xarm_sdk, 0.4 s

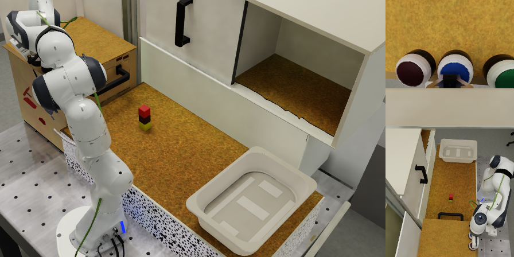R 541 -165 263, 11 2 -99, -99 0 -11, 0. Camera -886 638 1258, 47 -59 -65, -74 -67 6
arm.set_servo_cartesian([541.3, -164.7, 263.0, -173.5, 1.0, -89.7])
arm.set_gripper_position(0)

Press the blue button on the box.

arm.set_servo_cartesian([540.8, -163.7, 254.4, -173.8, 0.1, -89.8])
